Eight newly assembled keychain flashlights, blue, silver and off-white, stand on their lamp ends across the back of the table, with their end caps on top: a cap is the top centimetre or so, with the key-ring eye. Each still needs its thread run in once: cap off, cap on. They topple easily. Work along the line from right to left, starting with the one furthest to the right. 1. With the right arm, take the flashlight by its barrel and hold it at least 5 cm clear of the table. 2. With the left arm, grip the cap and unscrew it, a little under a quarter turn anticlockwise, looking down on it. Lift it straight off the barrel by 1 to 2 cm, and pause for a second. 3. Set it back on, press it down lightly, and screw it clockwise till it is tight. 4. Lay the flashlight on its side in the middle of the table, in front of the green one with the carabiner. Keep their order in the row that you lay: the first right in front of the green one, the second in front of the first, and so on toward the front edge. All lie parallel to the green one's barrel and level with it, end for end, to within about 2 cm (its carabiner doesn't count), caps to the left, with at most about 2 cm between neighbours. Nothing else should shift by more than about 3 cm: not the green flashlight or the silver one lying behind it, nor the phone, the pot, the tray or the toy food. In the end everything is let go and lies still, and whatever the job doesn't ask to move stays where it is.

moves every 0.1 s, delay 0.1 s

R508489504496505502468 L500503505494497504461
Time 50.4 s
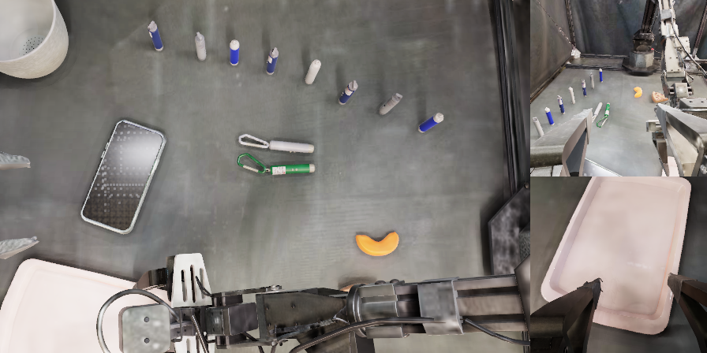C580 R469671228426566488489505599064 L456616262599508514514494401065

R517479510491509504468 L500505509487495508461
R522467514489513507480 L501503512483493509474
R524461516488515509500 L502500513482492509492
R528466517488515509500 L503499513482492509500
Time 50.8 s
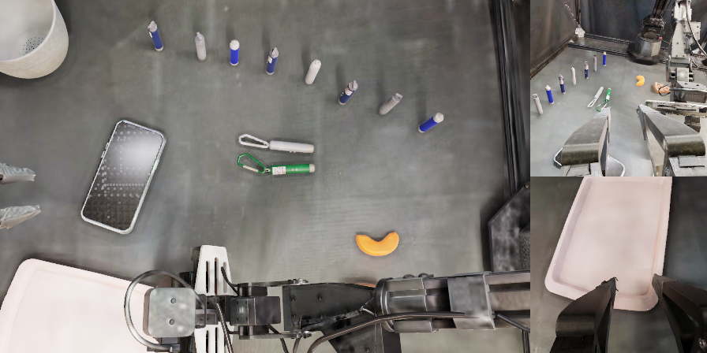C580 R476667232423564490499514599033 L455619265596521518522481404026

R531471518489515508500 L503499512483491509500
R521480513493511506500 L502497507489494505500
R522484514493511505500 L502497507490494506500
R528486516493513504500 L503497509489493507500
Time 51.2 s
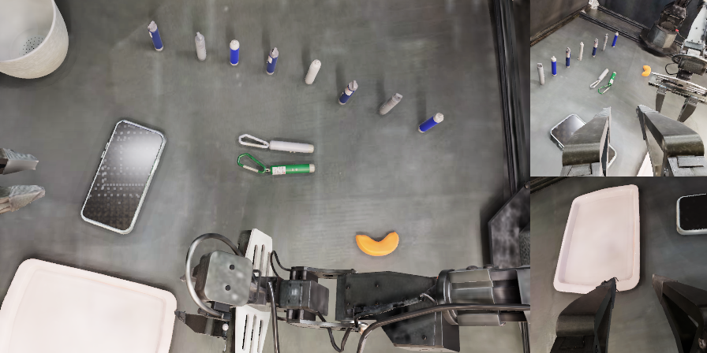C580 R485660237418558495512524596033 L455621268592534521533467412026

R522488513494510504500 L503496508492494506500
R524491513495511504500 L503495508492494506500
R530495515495513503500 L503496508490493507500
R525495511495510503500 L502496508491494505500
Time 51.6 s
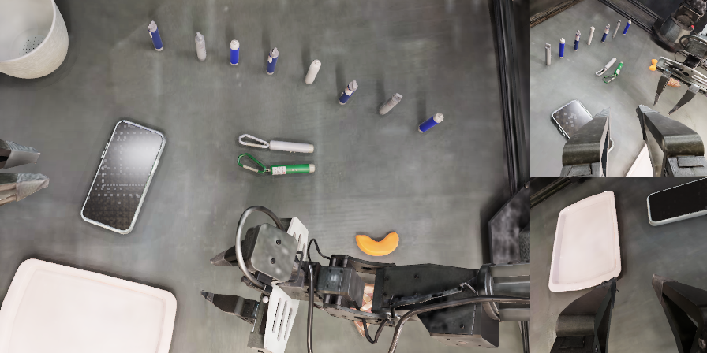C580 R495658244417555505526532591033 L455623271585546524545459421026

R527497510496510502500 L502497508491493505500
R532500512496512502500 L503496509490492506500
R528500510497510502500 L503496507491493505500
R529501511497511502500 L502495508492493506500
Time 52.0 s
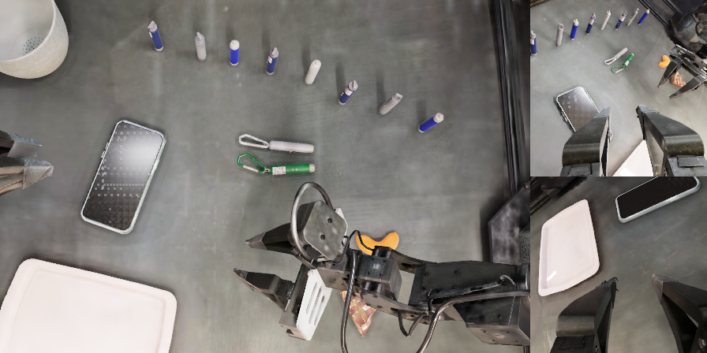C580 R505658250417554515539537584033 L455625274579557525556453431026

R532502513497512502500 L502496508490492506500
R528502511498511502500 L503496507491493506500
R530503512499511501500 L503495507491492505500
R534504514499512501500 L503496507491491506500
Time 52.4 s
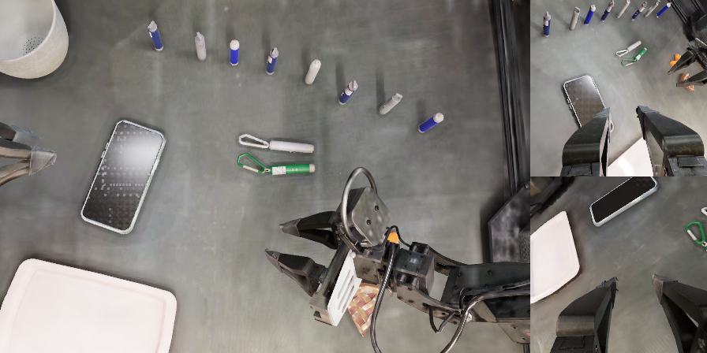C580 R515658255419553525550541576033 L455626276570567525566451443026

R531503512499511501500 L503495507492492506500
R532503513500511500500 L503495508493492506500
R535504515501512500500 L502496509492491506500
R532505514501511500500 L502496507492492505500
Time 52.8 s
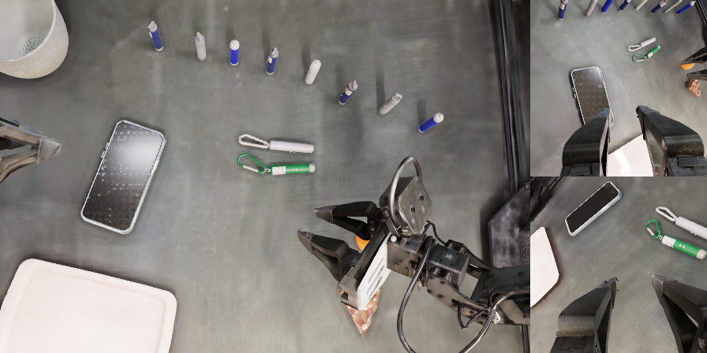C580 R526659261423552537561542567033 L455627278561576524576452456026

R533505514502511499500 L502496508492491506500
R536506516503512498500 L502496507492490507500
R533505514503511498500 L502495506493492506500
R534506515504511497500 L502495508493491506500
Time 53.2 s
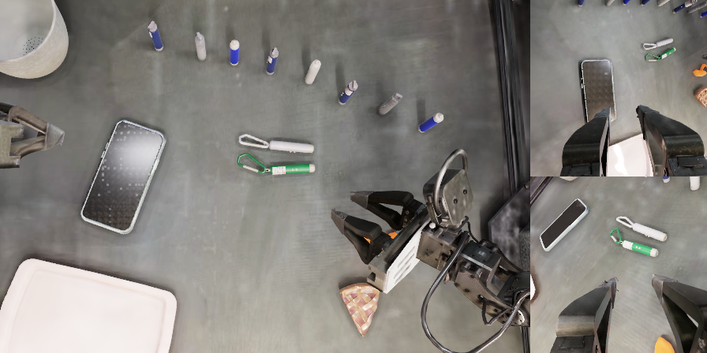C580 R538660267430551550571541558033 L454628281551583522585456471026

R536506516505511497500 L503495509492490506500
R533505514505510497500 L503495507493491505500
R534505515506510496500 L503495507493490506500
R536506517507511494500 L502497508493489508500
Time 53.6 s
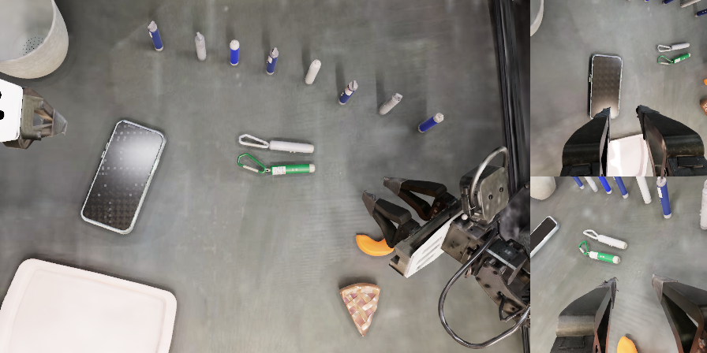C580 R549661273439550561579537549033 L454629283540590519591462485026

R530505514506509495500 L502495507494491506500
R530506514508510493500 L501496508494490507500
R534506516510511491500 L502496509492487508500
R525505511508507493500 L502495507495491506500
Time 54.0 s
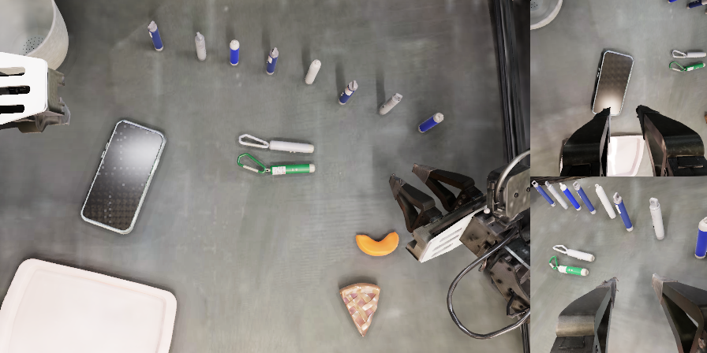C580 R559662279451548573587530539033 L454630285528595514596472501026

R525504511509506491500 L502495507495490506500
R525504512509507490500 L502495507495489507500
R521503510508506492500 L501495507496491506500
R519503509508505492500 L501495507496491506500
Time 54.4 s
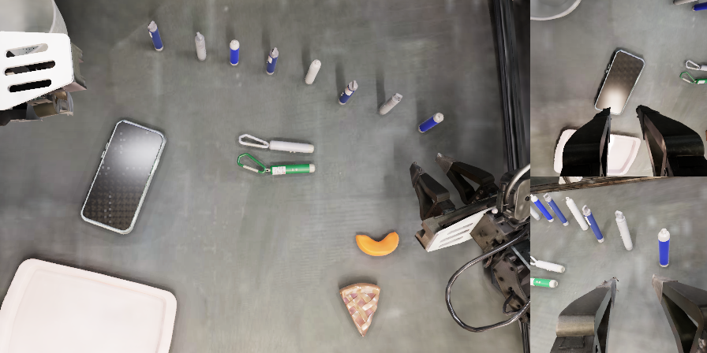C580 R567663283462545581593520532033 L454632288516598509597483515026

R518503508509505491500 L501495507496491506500
R517503508509505491500 L501495506496491506500
R513502506507503493500 L501494505498493503500
R509501504505503495500 L502494504498494503500
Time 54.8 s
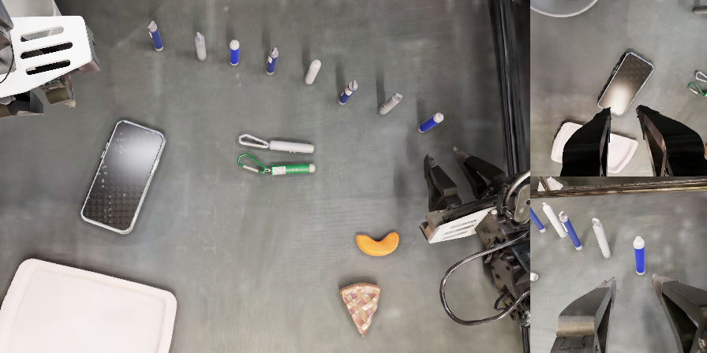C580 R573663285471540587596510527033 L454632289507600505596492526026

R508501503505503495500 L502494504498494503500
R509501504506503495500 L501494504498494503500
R508501504506503494500 L500494504498494503500
R508501504506503494500 L501494504498494504500
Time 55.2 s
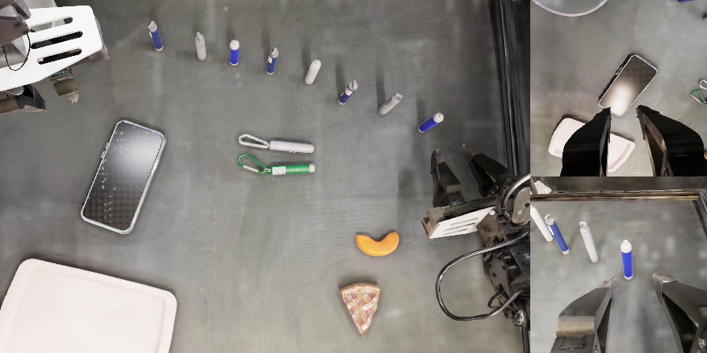C580 R576663287477537590597504523033 L454633291501600501594499533026

R506501503504502496500 L501494503499495503500
R505500502503501497500 L501493502
R503500501 L501492502
R502500501 L501492501
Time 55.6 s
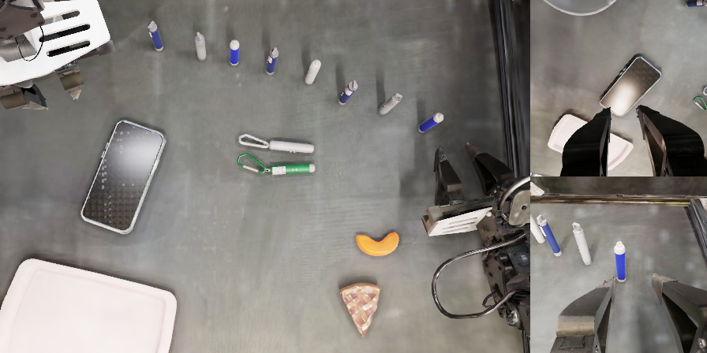C580 R577664288481535592598500521033 L454633291497600499593504537026

L501492501
L501493501
L501494500
L500496500
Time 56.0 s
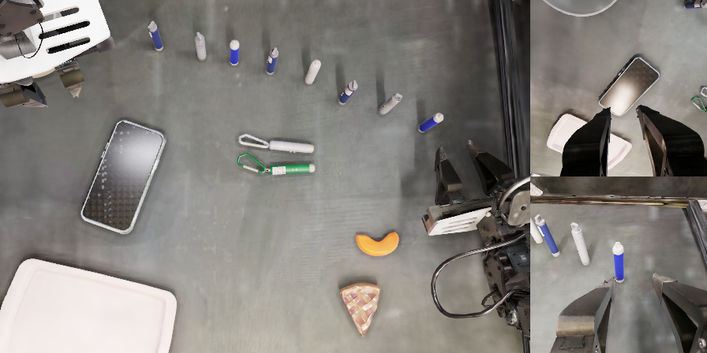C580 R577664288481534592598499521033 L454632292497600499592503538026

L500497499
L500498499
L501499500
hold
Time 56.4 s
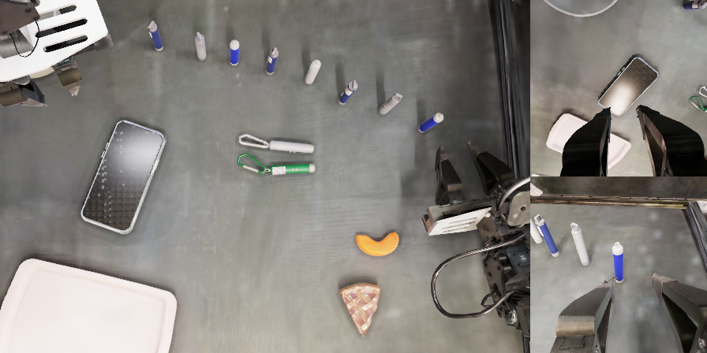C580 R577664288481534592598498521033 L454632292498600500592502538026

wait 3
R494507506
R489513510
R490514512
R493511513
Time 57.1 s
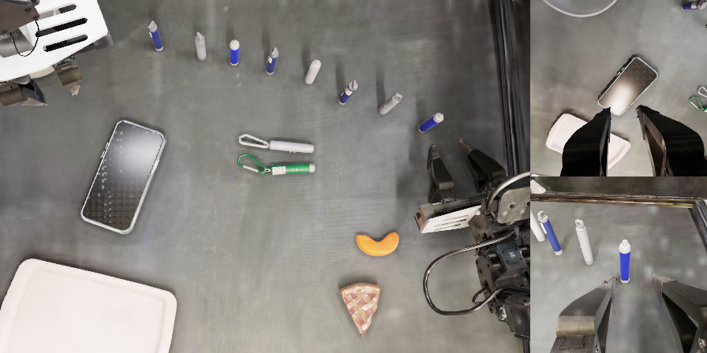C580 R575666289480533592598498522033 L454631292498600500592502538026

R494508513
R496506513
R496505511
R497504509
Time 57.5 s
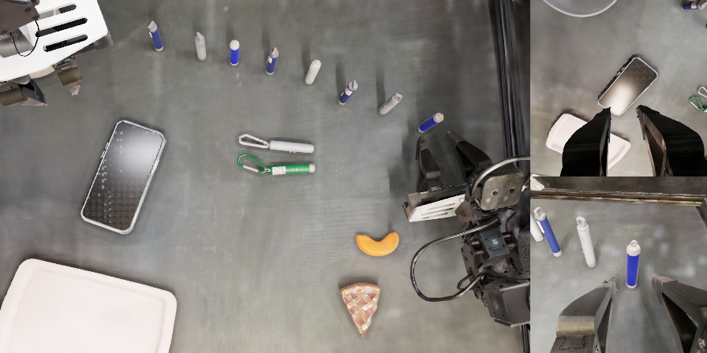C580 R572669293480533592598497522033 L454631292498600500592502538026

R499503509
R500502509
R500501510
R500501509
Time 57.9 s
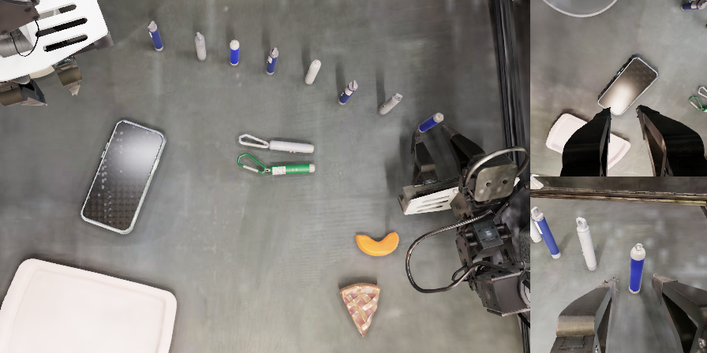C580 R571670296480534592597497522033 L454631292498600500592502538026

R500501506
R500500503
R501500502
R501499502
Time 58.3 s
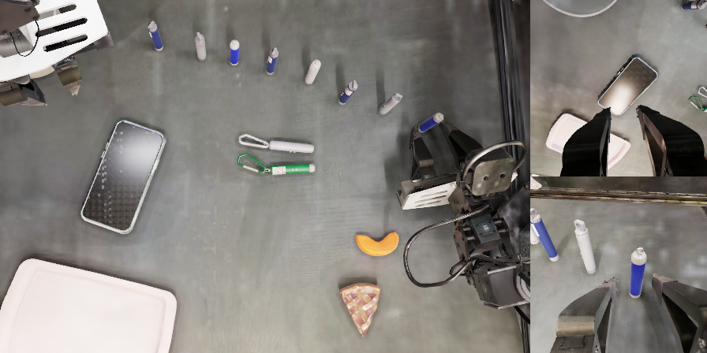C580 R571670297480534592598497522033 L454631292498600500592502538026

R501499502
R501499502
R501499502
hold
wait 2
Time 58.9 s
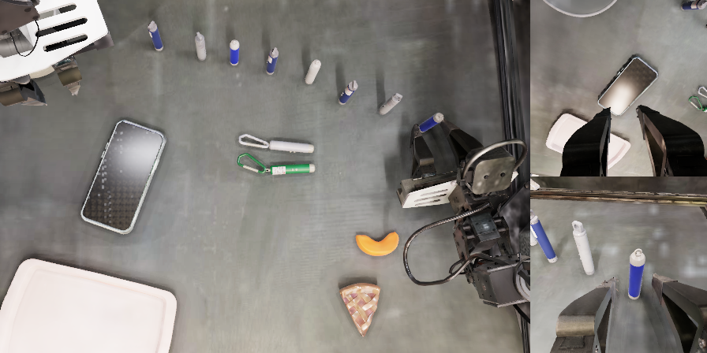C580 R571670297481534592598497521033 L454631292498600500592502538026

hold
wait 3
R501501500500500500467
R502501500500500500467
R502500500500500500481
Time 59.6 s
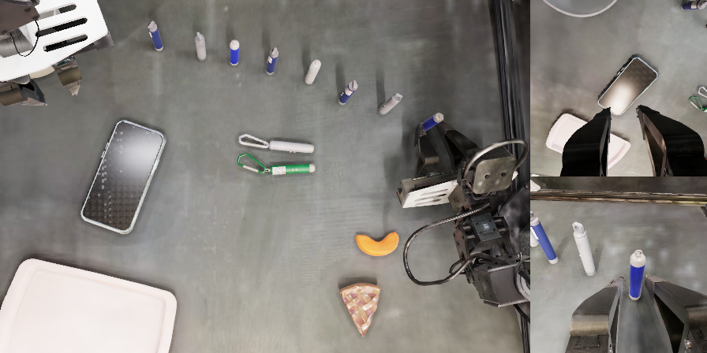C580 R571670297481534592598498521019 L454631292498600500592502538026

R502500500500500499488
R502500500500500499488
R502500500500500499488
R502493497499498500490
R502486495498496502490
R500480492496491506490
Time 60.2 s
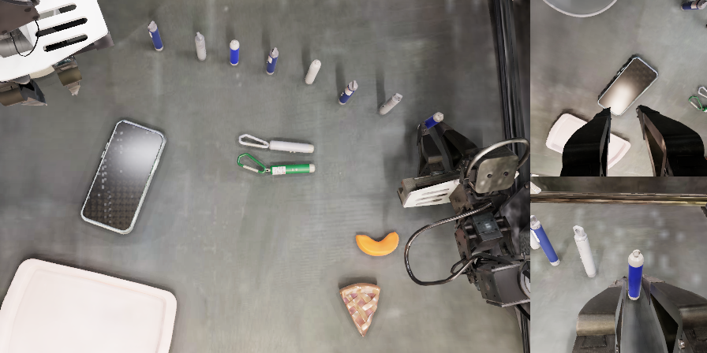C580 R571668297480534592598500521013 L454631292498600500592502538026

R497477490493487510490
R489476489493486513490
R483477489493487515490
R472483492495488510490
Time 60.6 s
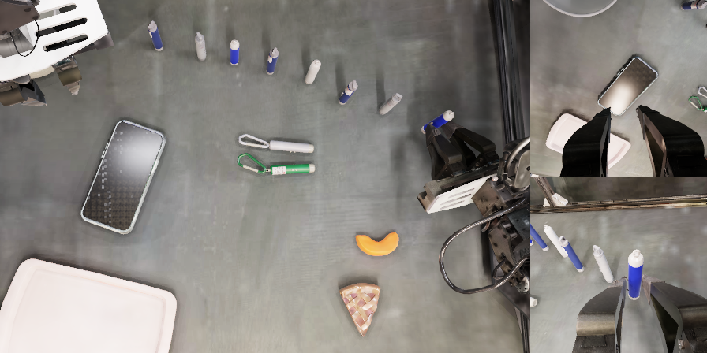C580 R569660295464537586593517532013 L454631292498600500592502538026

R463489495496489506490
R460493499497491504490
R456495499499490502490
R454496499500489500490
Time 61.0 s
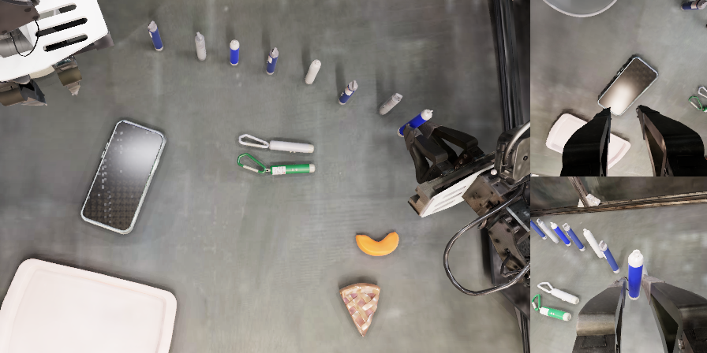C580 R560656293452537579588527540013 L454631292498600500592502538026

R453498499501489498490
R467499499501493498490
R467499499501492498490
R461499499502490498490
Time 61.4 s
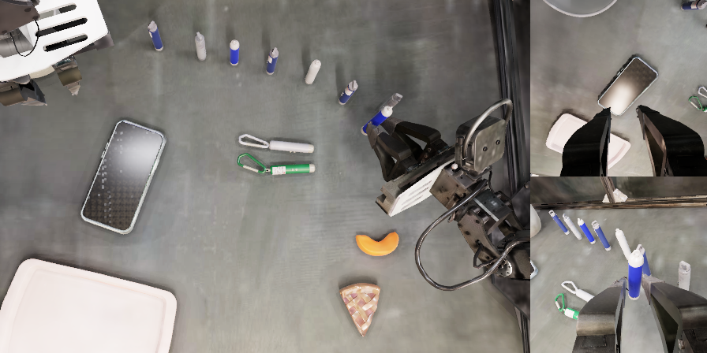C580 R546655293444537574583527550013 L454631292498600500592502538026

R455499501502488497490
R468499500502491498490
R467499500503491498490 L512501500
R461498500504489497490 L525502500
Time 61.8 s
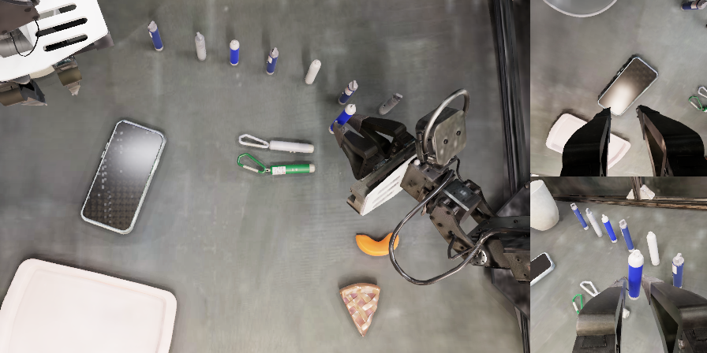C580 R534655293437538568577524559013 L455631292498600500592502538026

R454498500504487497490 L534504499
R468499500503491498490 L524503497
R467498500504491497490 L524503498
R461497500505489497490 L529504499
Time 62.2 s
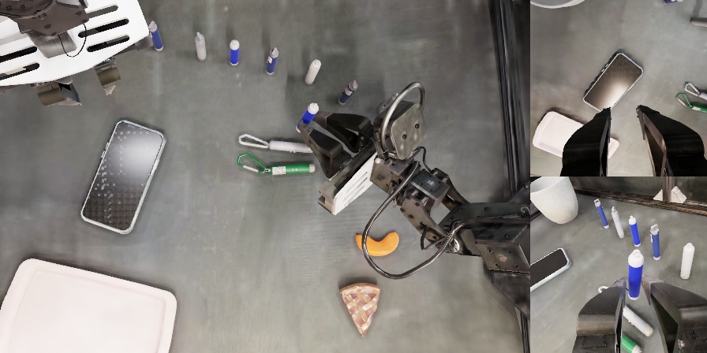C580 R523655293430537561571520568013 L464632293498600500592502538026

R454497500505487497490 L535505499
R468497501504491498490 L524502498
R467497500505490498490 L524504498
R462496500506489497490 L528504499
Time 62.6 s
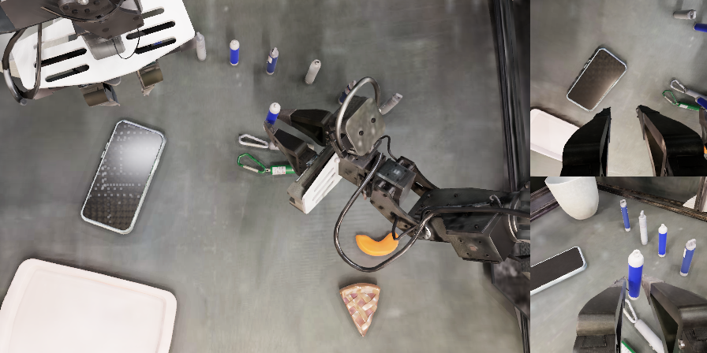C580 R511654293425537554563515577013 L474633293498600500592502538026

R460495501507489497490 L531506498
R469496501505491498490 L523504497
R473496500505492499490 L516503498
R476496501505493499490 L512503499
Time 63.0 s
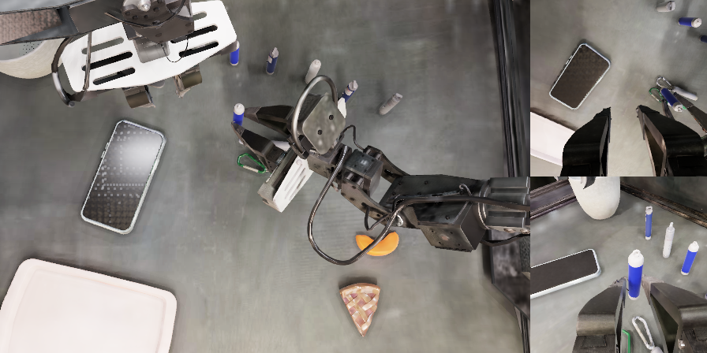C580 R501654293420537548554508584013 L482635293498600500592502538026

R477495501505494499490 L511503498
R480495501504495500490 L509502498
R482495501503496500490 L508501498
R484495501503496500490 L506500498
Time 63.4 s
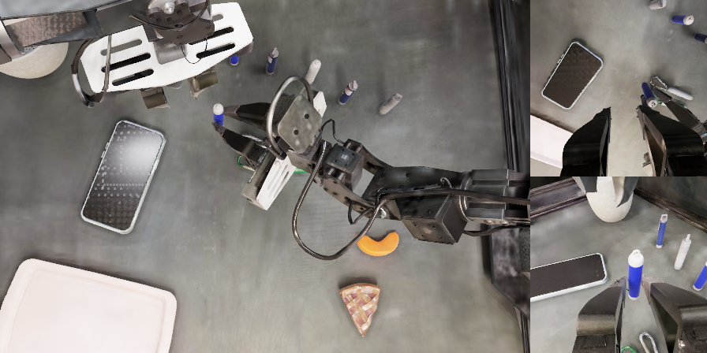C580 R495654293418536544548503587013 L486636294498600500592502538026

R485495501503496500490 L506501498
R486495501503497500490 L506501497
R487495501503497500490 L506501497
R488495501502497500490 L504500497
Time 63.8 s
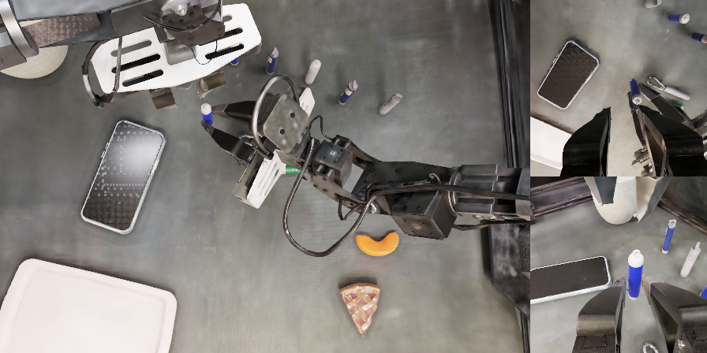C580 R492654293417536542545501589013 L488637294498600500592502538026

R490494500 L502499498
R493495501 L501498498
R494495501 L501498497
R495495501 L501499497
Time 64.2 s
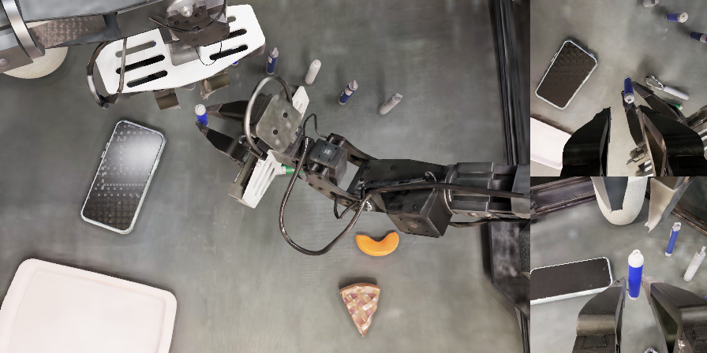C580 R490654293416537541544500590013 L489637294497600500592502538026

R495495501 L501499497
R495495501 L501499498
R496496501
R498498501
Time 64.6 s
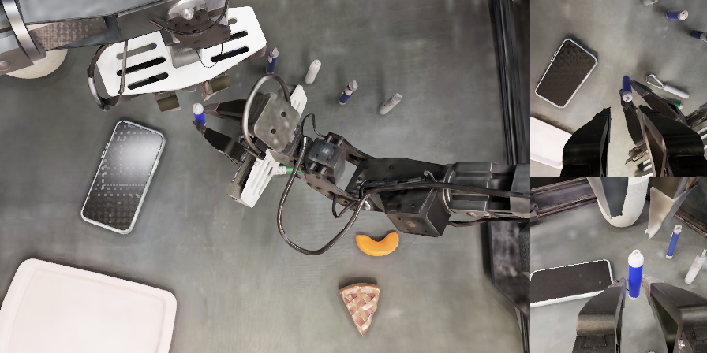C580 R489653293416536541543500590013 L489637293498600500592502538026

hold
hold
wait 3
L501505500500500498500
L502510500
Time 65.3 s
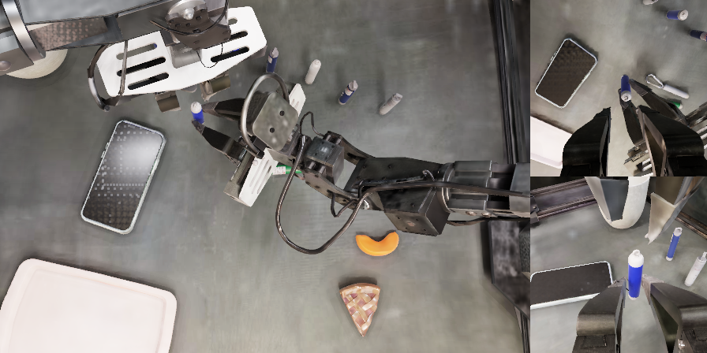C580 R489653293416536541543499590013 L489637293498600500592502538026

L502512500499500497500
L500512499
L500510500499500498500
L498510500
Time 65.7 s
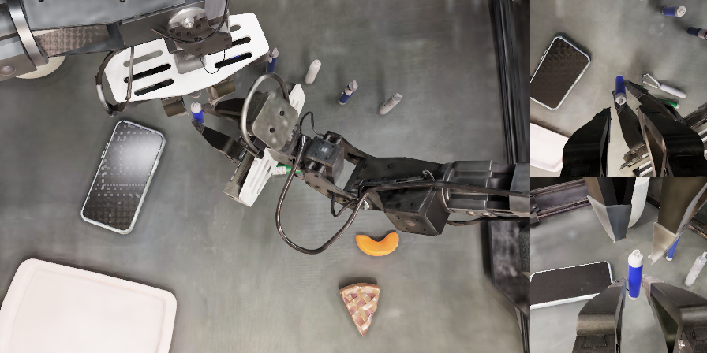C580 R489653293416536541543499590013 L491641293501600500592499538026

L497510501
L496509501
L496509501
L496507500
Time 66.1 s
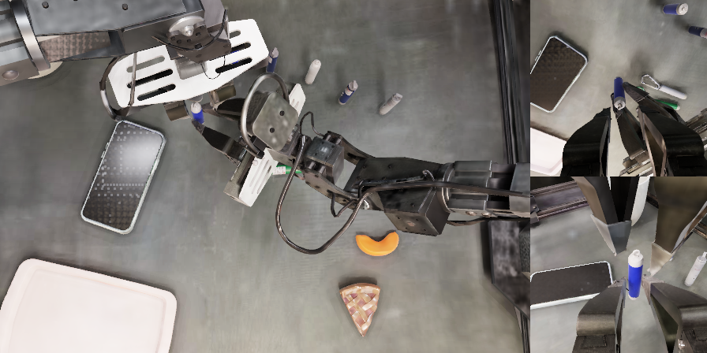C580 R489653293416536541543499590013 L491643292502600500592498538026

L496504501
L496503501
L496503501
L496503501
L496502501
